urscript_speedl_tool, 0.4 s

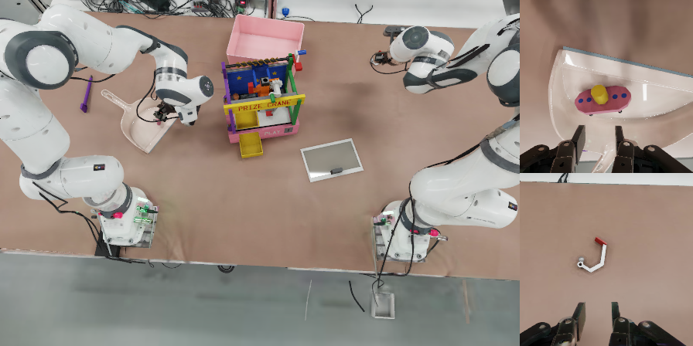R 555 967 830, 21 86 46, 98 -15 -15, 29. L -419 1013 620, -71 68 16, -22 0 -97, 32. Camera 1090, 1 95 32, 100 -1 0

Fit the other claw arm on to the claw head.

speedl(in_tool([0.071, 0.031, 0.072, 0.19, -0.11, 0.33]), a=5) # right
rq_move(169) # right
speedl(in_tool([-0.004, 0.000, 0.000, 0.00, 0.00, 0.00]), a=5) # left
rq_move(154) # left
